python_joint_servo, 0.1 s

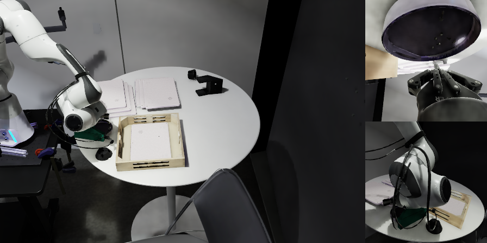R joints 3 15 -29 -136 59 102 -146, 430 4 36, 4 84 -55, -99 11 11, 2. Camera 828 -1202 1006, 0 76 -65, 100 0 0
arm.servo_j([0.057, 0.257, -0.505, -2.370, 1.038, 1.772, -2.546])
arm.gripper.move(0.002)

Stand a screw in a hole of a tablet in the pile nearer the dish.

arm.servo_j([0.057, 0.272, -0.496, -2.368, 1.075, 1.788, -2.587])
arm.gripper.move(0.001)
